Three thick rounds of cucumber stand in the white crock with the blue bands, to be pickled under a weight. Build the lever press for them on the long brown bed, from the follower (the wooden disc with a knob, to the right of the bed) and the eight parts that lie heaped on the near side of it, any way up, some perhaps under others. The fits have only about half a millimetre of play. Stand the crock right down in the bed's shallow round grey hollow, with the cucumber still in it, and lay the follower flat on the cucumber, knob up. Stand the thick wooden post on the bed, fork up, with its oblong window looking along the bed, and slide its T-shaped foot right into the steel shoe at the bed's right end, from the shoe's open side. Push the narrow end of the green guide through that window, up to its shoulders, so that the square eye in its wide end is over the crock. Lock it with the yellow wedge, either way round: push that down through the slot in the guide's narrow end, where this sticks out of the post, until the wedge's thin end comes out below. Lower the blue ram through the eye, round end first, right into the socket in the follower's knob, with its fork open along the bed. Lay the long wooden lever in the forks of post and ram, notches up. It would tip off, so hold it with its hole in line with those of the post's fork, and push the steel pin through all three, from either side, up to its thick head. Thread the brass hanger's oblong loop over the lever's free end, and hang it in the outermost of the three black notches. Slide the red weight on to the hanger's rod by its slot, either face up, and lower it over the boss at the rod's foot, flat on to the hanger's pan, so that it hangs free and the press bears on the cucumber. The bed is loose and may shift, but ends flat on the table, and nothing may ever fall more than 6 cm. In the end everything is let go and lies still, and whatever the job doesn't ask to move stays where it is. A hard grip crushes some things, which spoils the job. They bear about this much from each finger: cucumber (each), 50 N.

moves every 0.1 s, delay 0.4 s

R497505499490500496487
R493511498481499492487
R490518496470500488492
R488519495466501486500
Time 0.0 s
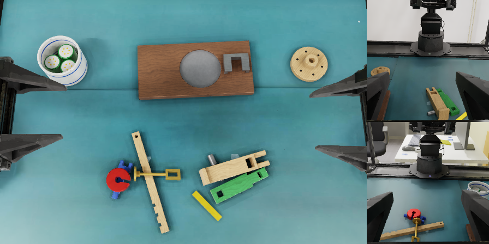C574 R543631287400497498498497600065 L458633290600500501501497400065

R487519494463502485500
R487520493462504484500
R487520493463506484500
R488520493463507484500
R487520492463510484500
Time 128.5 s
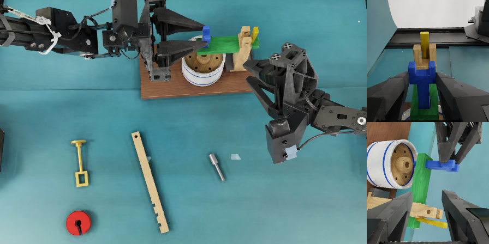C574 R526663319430546554479414546025 L510669338600502507507503400025

L500507499
L500508499
L500508499
L500507499
L500507499
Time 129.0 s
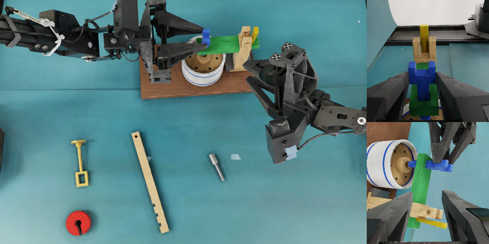C574 R526663319430546554479414546025 L510672338600502507507503400025

L500508500
L500503499
L500504499
L500505499
L500507499
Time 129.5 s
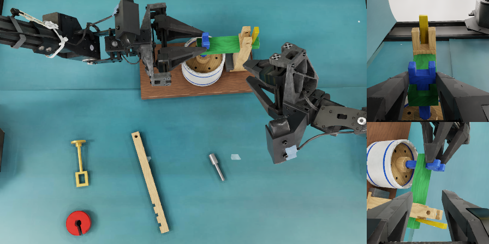C574 R526663319430546554479414546025 L510675338600503507507503400025

L500509499
L500510499
L500510499
L500509500
L500509499
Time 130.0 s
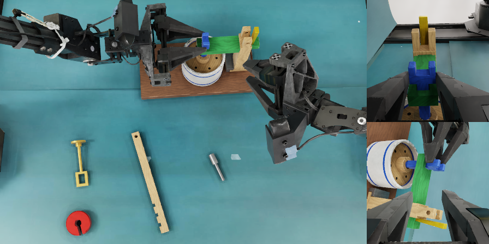C574 R526663319430546554479414546025 L510675338600501507507503400025

L500509499
L500509499
L500509499499500503490
L500509499499500503490
L500509499499500503490
L500510499499500503490
L500510499499500503490
R490506495492508502510 L498507499
R480510489485515504510 L496503499500500502490
R470515480478524505506 L496504500500500502516
R465519475475530506500 L496504500499500502516
R464520473474533506500 L487504500499499502513
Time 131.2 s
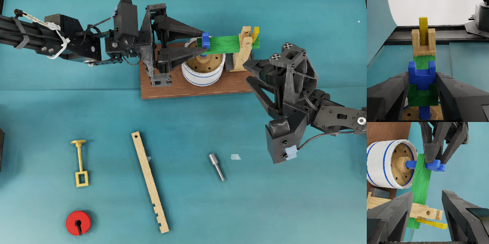C574 R526663319430546554479414546025 L510675338600500507507503400025

R465520473474534505500 L481498499
R467518474474535505500 L473493499
R468517474474536505500 L469487499501500497500
R468515477474536505500 L479485500501500496500
R468514480474536504500 L490487500502500497500
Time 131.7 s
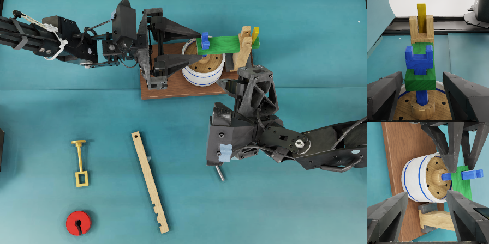C574 R512671310451562561513436575035 L507679337600504507507502400039

R468513480473535503500 L498488498502501497500
R468512481472535503500 L500487498502501497500
R466511480471533502500 L501487500501500497500
R465510480470531501500 L501488500501500497500
R466509480470528500500 L501491500
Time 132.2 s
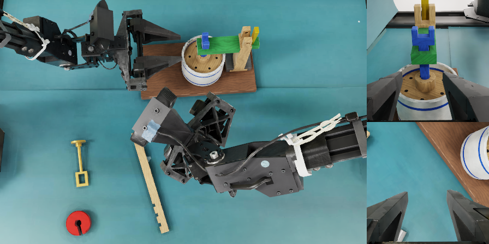C574 R498681299479583552560468574035 L498680337600505508508502400039

R467509480471525500500 L500495500
R475509486478518500500 L500497500
R483510492485511501500
R490505497493505501500
R494500501497502502500
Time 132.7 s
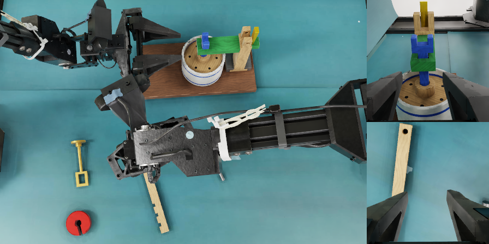C574 R484690289498599517590494543035 L498677337600502507507503400039

R496495503
R496491504500501503500
R497491504
R498491503
R498491504
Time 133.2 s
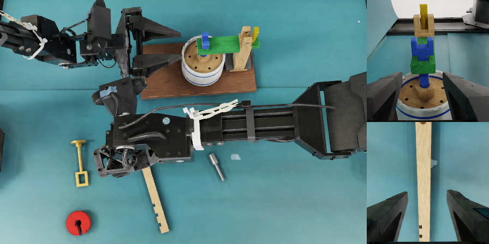C574 R480697285502600500595498531035 L498677337600502507507503400039

R498491504
R498491504
R498491503
R498492502
R498492501
R499494500
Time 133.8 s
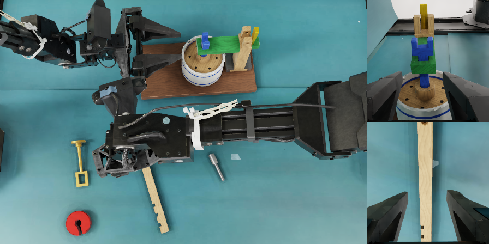C574 R479697285501600500595499531035 L498676337600502507507503400039

R499497499
hold
hold
hold
hold
